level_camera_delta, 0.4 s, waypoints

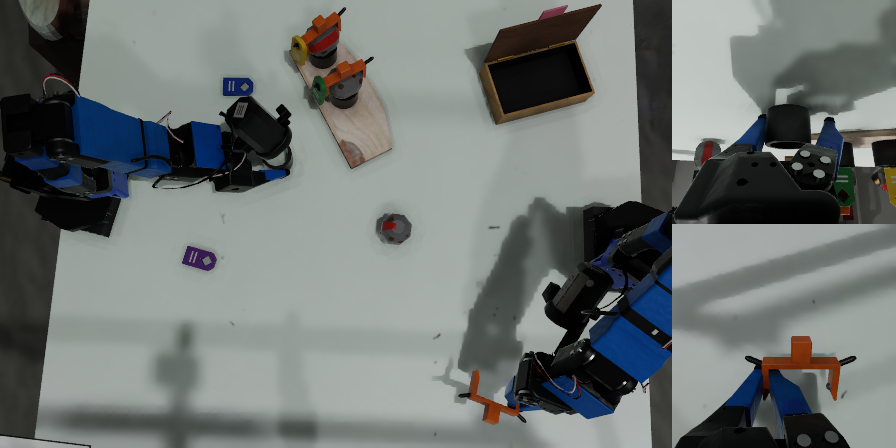R 192 644 -86, -23 93 -30, -93 -11 36, 4. L -76 703 198, 69 72 11, -17 1 98, 49. Camera 722, 0 99 16, 100 0 0

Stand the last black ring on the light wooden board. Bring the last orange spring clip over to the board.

R500500500500500500496 L501500495500501500501
